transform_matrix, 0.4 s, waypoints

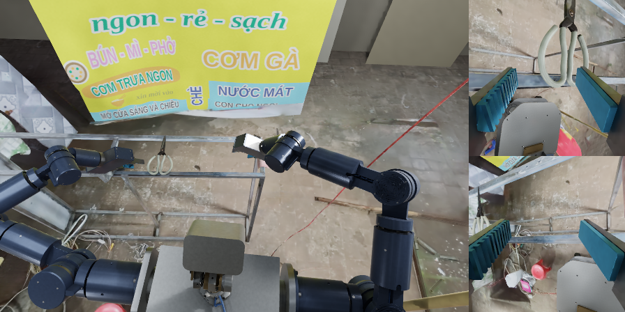R 484 -34 1143, 34 47 -82, 1 -87 -49, 60. L 438 378 1069, 40 -45 -80, 13 -83 54, 51. Camera -82 -36 2047, 52 3 -85, 9 -100 2
right matrix: 0.941 0.008 0.339 0.484 -0.160 -0.870 0.466 -0.034 0.298 -0.493 -0.817 1.143; gripper: 0.060
left matrix: 0.908 0.131 0.397 0.438 0.319 -0.832 -0.454 0.378 0.271 0.540 -0.797 1.069; gripper: 0.051

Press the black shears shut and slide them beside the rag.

right matrix: 0.941 0.008 0.338 0.484 -0.160 -0.870 0.466 -0.034 0.298 -0.493 -0.817 1.143
left matrix: 0.908 0.132 0.398 0.428 0.322 -0.828 -0.459 0.387 0.269 0.544 -0.794 1.101; gripper: 0.060
